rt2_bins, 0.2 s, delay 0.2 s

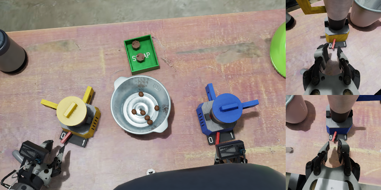R 231 -211 75, 76 8 -64, 11 -99 0, 25. L 284 271 73, 76 -42 -50, -49 -87 0, 24. Camera 194 27 1082, 22 -2 -98, -9 -100 0

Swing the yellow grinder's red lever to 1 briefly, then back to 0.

0 128 128 128 128 128 128 204 130 127 124 128 128 128 204
